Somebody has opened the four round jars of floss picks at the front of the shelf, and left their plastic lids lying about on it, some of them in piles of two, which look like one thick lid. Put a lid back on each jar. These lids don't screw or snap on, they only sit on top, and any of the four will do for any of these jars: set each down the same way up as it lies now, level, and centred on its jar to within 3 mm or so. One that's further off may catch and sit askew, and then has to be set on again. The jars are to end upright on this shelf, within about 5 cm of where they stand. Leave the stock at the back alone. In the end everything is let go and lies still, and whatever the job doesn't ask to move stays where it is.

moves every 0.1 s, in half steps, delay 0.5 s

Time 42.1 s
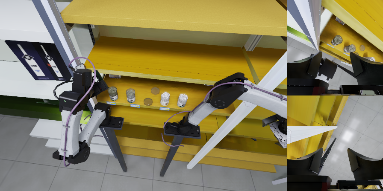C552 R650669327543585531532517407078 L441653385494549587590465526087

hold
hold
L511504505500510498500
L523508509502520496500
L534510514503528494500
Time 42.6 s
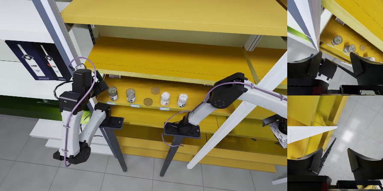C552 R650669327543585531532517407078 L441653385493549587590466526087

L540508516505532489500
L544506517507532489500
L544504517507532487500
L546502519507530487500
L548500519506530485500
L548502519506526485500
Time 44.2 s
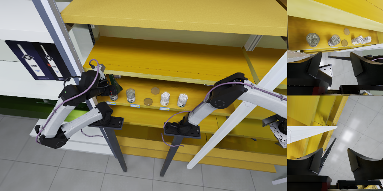C552 R650669327543585531532517407078 L465661390548544576586457471087

L549498529519484492500
L544500535523472493500
L555496526527474491500
L552498514523482493500
L552502516525476493500
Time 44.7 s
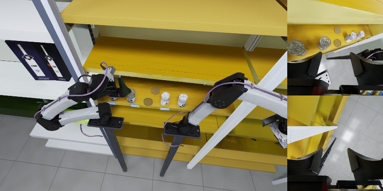C552 R650669327543585531532517407078 L479665389564536568576457451087

L556500518527472489500
L546500513523476491500
L547504509524478495500
L549500511527474491500
L547516511528472497500
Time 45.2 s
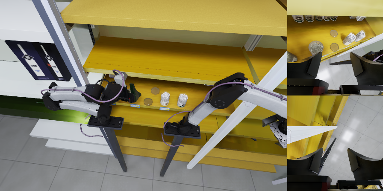C552 R650669327543585531532517407078 L491670391561528574578466448087

L542524511526472499500
L532514517521474494500
L527514521519474492500
L519520526516474496500
L513528529514476500500
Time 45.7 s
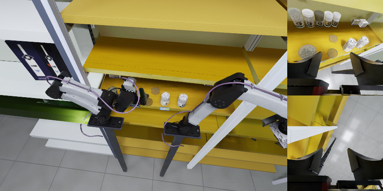C552 R650669327543585531532517407078 L501676393553518583584476452087

L508532531512478501500
L505532530508482503500
L503526526506484503500
L500520520504488504500
L504522516505490506500
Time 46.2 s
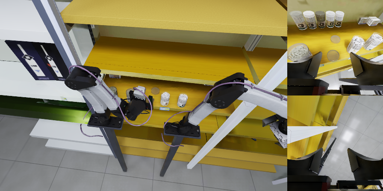C552 R650669327543585531532517407078 L508686396542511590591490459087

L505522511505492506500
L507520509503494506500
L507516509502494504500
L507516509502494504500
L507520507501496508500
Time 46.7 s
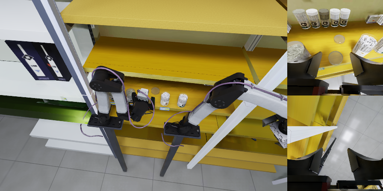C552 R650669327543585531532517407078 L508694401535509593594496466087

L507522507501496508500
L508516503501498506500
L506516501501498508500
L506512499501500506500
L506510499501500506500
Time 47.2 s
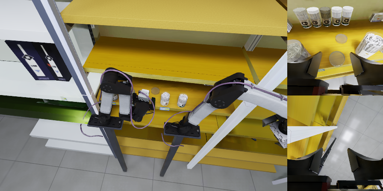C552 R650669327543585531532517407078 L508697403532508594595499468087

L506510499501500506500
L504512500501498508500
L502510500501498506500
L500510500501498506500
L494510501501498506500
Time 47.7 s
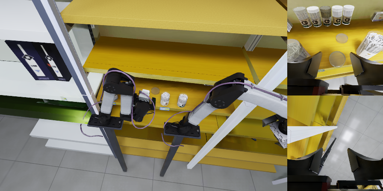C552 R650669327543585531532517407078 L508698404531509595595499469087

L494506501
L496502500
hold
hold
hold
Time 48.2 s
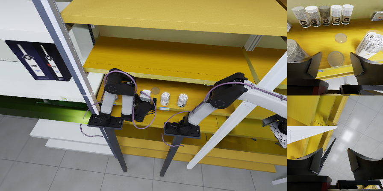C552 R650669327543585531532517407078 L510699404531509595595500469087

hold
L502504502
L504512504
L506518503498498498500
L507516505
